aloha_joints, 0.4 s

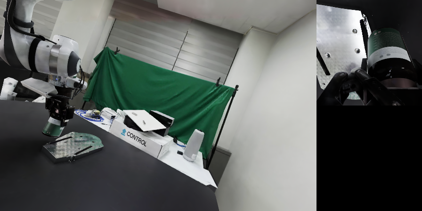R joints -1 22 11 -135 -36 168 47, 536 123 97, 21 -3 -98, 6 100 -2, 64. Camera 81 -367 349, 98 22 -4, 21 -90 37
[-0.013, 0.388, 0.183, -2.356, -0.627, 2.932, 0.815, 0.76]

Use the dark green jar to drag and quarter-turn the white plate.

[-0.136, 0.444, 0.325, -2.198, -0.287, 2.640, 0.781, 0.29]
